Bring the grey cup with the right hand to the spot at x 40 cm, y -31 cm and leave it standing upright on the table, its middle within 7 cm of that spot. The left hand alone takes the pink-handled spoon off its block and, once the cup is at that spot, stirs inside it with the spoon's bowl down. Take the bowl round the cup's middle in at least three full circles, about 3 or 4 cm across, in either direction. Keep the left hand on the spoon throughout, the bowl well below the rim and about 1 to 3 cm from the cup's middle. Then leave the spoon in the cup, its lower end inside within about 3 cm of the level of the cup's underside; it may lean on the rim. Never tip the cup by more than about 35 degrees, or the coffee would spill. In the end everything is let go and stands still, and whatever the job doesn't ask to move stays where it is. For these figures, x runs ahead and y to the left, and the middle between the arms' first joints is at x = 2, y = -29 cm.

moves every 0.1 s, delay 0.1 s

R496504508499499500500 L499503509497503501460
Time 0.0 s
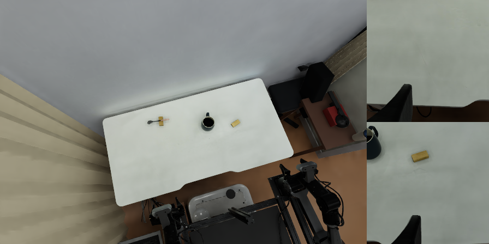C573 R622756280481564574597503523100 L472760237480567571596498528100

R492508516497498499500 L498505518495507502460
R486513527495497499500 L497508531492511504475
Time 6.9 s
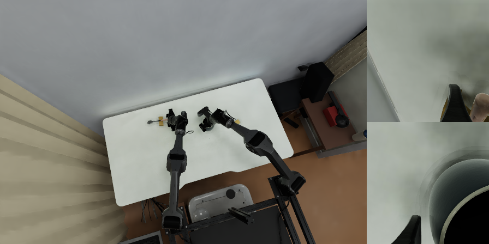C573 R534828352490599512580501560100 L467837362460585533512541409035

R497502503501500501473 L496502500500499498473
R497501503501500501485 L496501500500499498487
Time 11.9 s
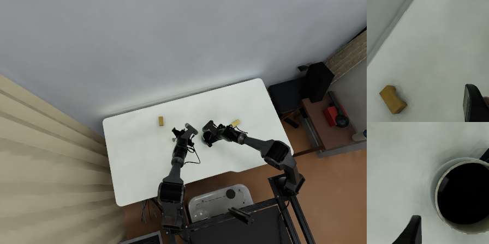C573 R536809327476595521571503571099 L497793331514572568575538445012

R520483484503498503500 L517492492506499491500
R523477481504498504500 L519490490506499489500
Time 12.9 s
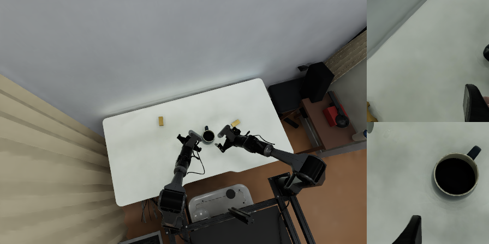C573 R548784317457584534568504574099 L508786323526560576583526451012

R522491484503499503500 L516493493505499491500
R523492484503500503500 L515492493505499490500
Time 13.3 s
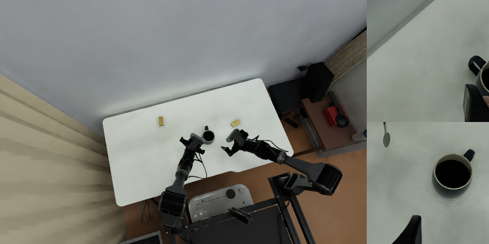C573 R554777312452579538566504575099 L512785321530555578585522452012

R523493485503500502500 L514492493504499491500
R524494484503500502500 L514492493504499490500
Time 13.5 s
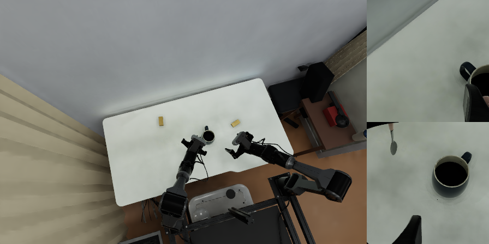C573 R558772309448575541566504575099 L515783319532552579586518452012

R527493482504500503500 L516491492505499489500
R532490478505499504500 L519490490505499488500
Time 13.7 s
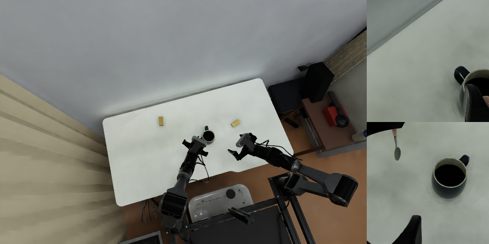C573 R561769307446572543566504575099 L517783318534550580587515453012

R524496484503500502500 L514492493504499491500
R524497484503500501500 L512492494504499492500
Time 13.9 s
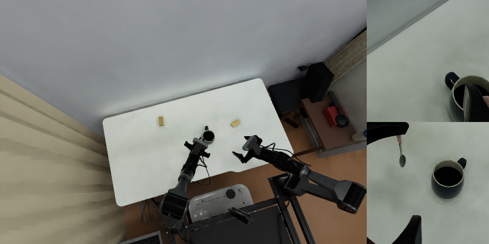C573 R565765304442567546565504576099 L520781316537547581588512453012

R525499483502500501500 L511492494504499492500
R526500482501500501500 L511493494504499492500
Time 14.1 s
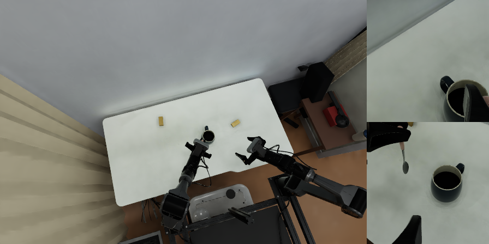C573 R568762302440564548565504576099 L521781315538544581588510454012

R523503483501500500500 L510493495503500492500
R520506486 L508494496503500493500
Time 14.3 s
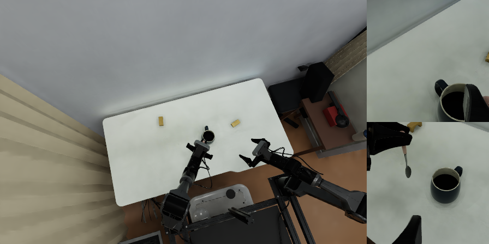C573 R571759299438560550565503576099 L523780314539542582589507454012

R517508489499500498500 L507495496502500494500
R514510490 L507496496502500495500
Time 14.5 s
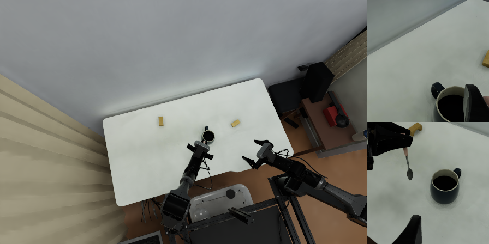C573 R574757297437558551565503576099 L524779314540540582589505454012

R512511492499500497500 L506496497502500496500
R511512493498500497500 L505496497502500496500
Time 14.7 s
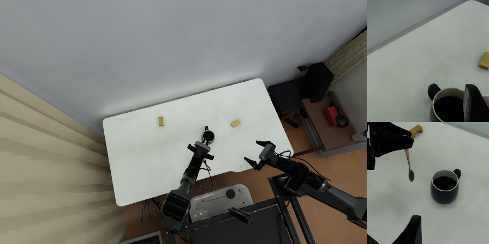C573 R576756296436556552564503576099 L525779313541539582589504454012

R511512493498500497500 L504496497502500496500
R510511493498500497500 L504496497502499496500
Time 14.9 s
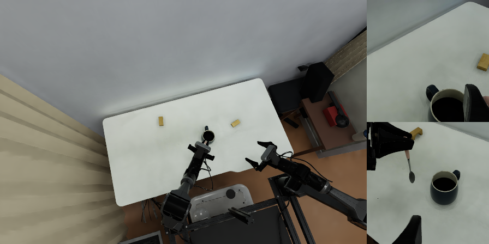C573 R577755295435555552564503576099 L525778313541539583589504454012

R510512494498500497500 L504496498502499496500
R508513496498501496500 L504497499502500497500
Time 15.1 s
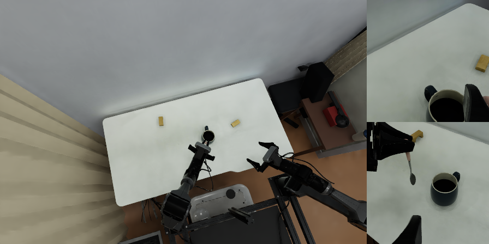C573 R578754294434554553564503577099 L525778312541538583589503454012

R505515497497500496500 L503498499502500497500
R504515498497501496500 L502498499
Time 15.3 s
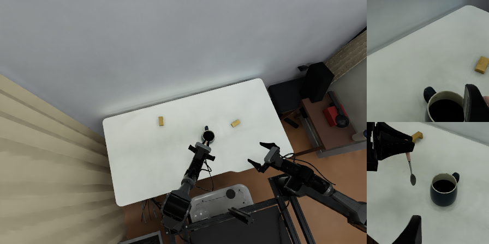C573 R579754294434553553564503576099 L526778312541537583589502455012

R503516498497500495500 L502499499
R503515498497500495500 L502500499
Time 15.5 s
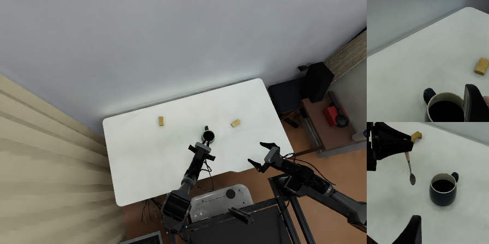C573 R579754294434553554565503576099 L526777312541537583589502455012

R503515498497500495500 L502500499
R502513498497500496500 L502500499
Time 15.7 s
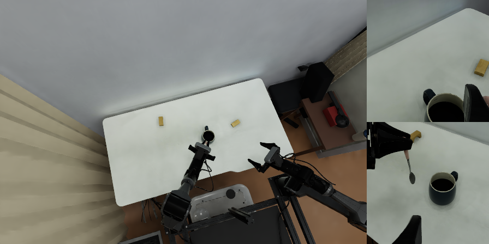C573 R579755294435554554565503576099 L526777312542536584589502455012

R501510499498500497500 L502501499
R500505500 L501502499
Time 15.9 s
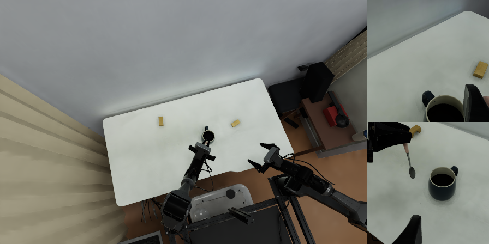C573 R580757293436556553565503576099 L526777312542535584589501455012

R500502500 L500503499
L500502500
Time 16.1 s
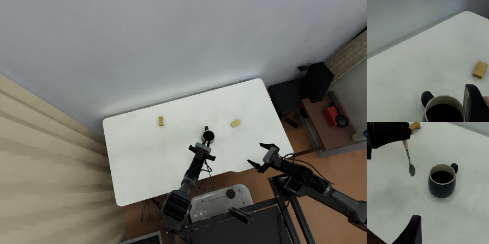C573 R580758293437557552565502576099 L526777312542535584589501455012

hold
hold
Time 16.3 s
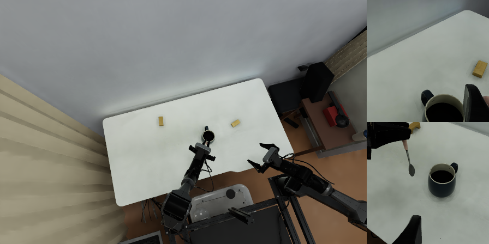C573 R580758293437557552565502576099 L526777312542535584589501455012

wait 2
L503497508
L506493516
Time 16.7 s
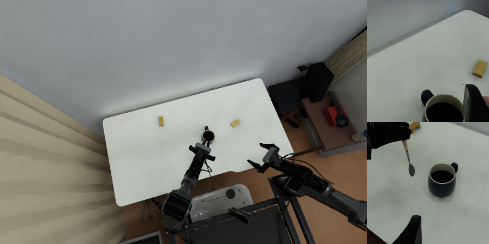C573 R580758293437557552565502576099 L526777312542535584589501455012

L511490528
L514490535
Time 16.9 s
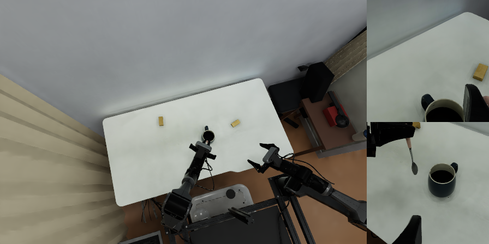C573 R580758293437557552565502576099 L528776315542534584589501455012

L515497538
L515504538
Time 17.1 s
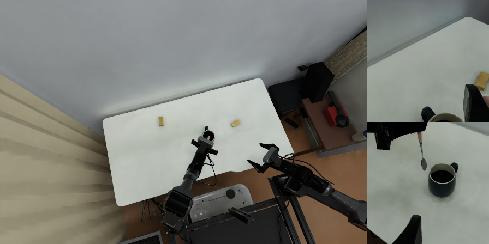C573 R580758293437557552565502576099 L530774321542534584589501455012

L512519531
L509530525
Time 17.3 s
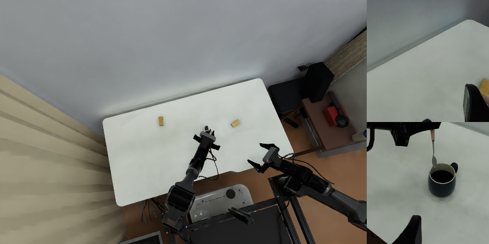C573 R580758293437557552565502576099 L533776327542534584589501455012

L506538517
L504538513
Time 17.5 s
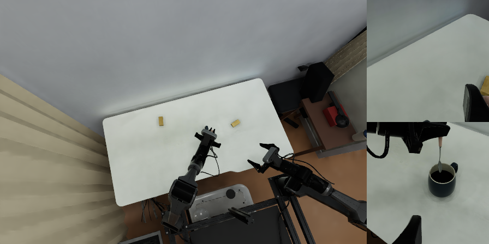C573 R580758293437557552565502576099 L535782330542537583589500454012

L503537510
L503536509
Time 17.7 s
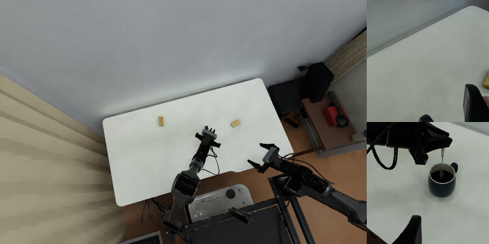C573 R580758293437557552565502576099 L536790331542538583589500454012

L502529513502499500500
L501523518502498500500
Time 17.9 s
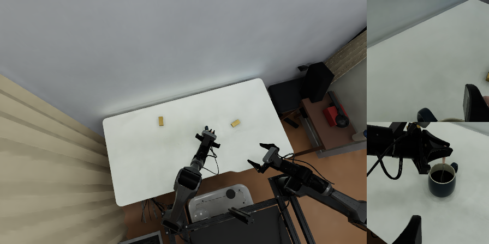C573 R580758293437557552565502576099 L537797332542538582589500454012

L493512517
L485505515502498500500
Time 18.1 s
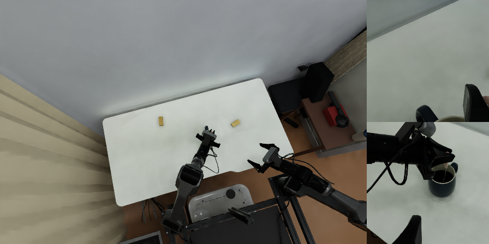C573 R580758293437557552565502576099 L538802334542538582589500454012

L480499506
L481497498
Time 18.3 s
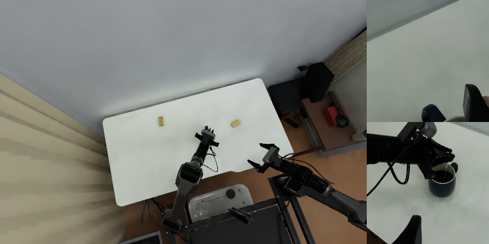C573 R580758293437557552565502576099 L535803335541538583590501456012

L487496488
L493495482
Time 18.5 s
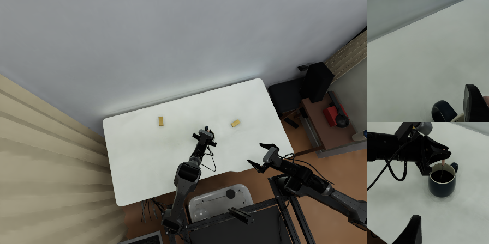C573 R580758293437557552565502576099 L532804334540538583590501456012

L501492483
L509491485503500499500
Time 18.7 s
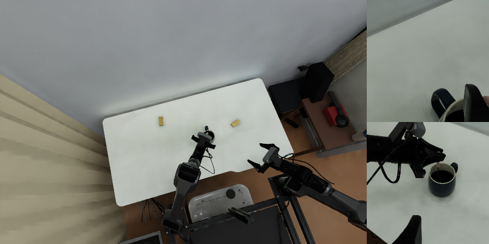C573 R580758293437557552565502576099 L531805331540538583590500456012

L516491492
L519491497
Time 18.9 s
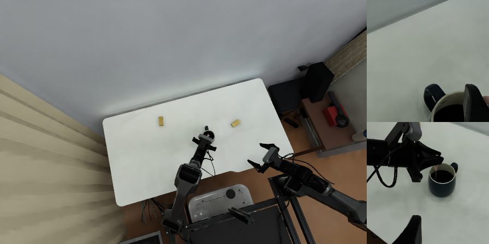C573 R580758293437557552565502576099 L534804328541537583590500455012

L517492505
L516493513
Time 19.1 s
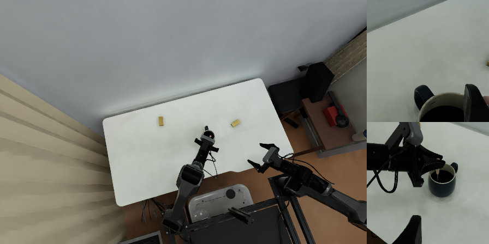C573 R580758293437557552565502576099 L536804327542537583589500455012

L510495519
L505499521
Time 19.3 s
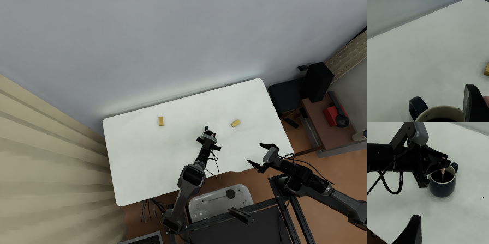C573 R580758293437557552565502576099 L539802330542535584590500456012

L496501520
L488501519
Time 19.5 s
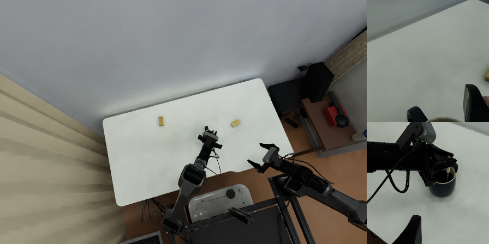C573 R580758293437557552565502576099 L540802332542535584590500456012

L481501514
L478500509
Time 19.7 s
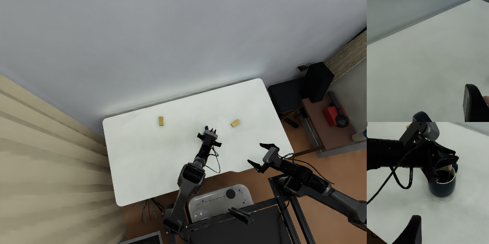C573 R580758293437557552565502576099 L539802335541535584590500456012

L479500500
L480500492
